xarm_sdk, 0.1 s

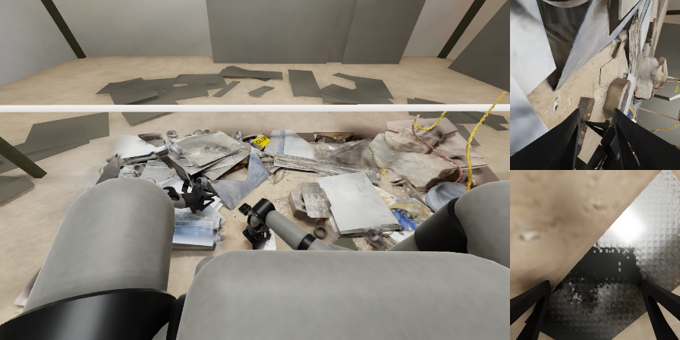R 388 45 15, 15 7 -99, 72 -69 6, 90. L 489 241 124, 50 -70 -51, 31 -40 86, 35. Base. Camera 63 59 738, 69 0 -72, 1 -100 0
right.set_servo_cartesian([387.7, 45.0, 15.3, 176.7, -8.7, 46.5])
right.set_gripper_position(850)
left.set_servo_cartesian([489.3, 241.3, 124.3, 120.4, 1.0, 36.2])
left.set_gripper_position(328)
base.move(0.0, 0.0, 0.0)

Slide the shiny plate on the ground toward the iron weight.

right.set_servo_cartesian([392.9, 33.0, 13.6, 176.0, -7.9, 45.9])
right.set_gripper_position(842)
left.set_servo_cartesian([489.3, 241.4, 124.4, 120.3, 1.0, 36.3])
left.set_gripper_position(331)
base.move(0.2, -0.1, 0.0)
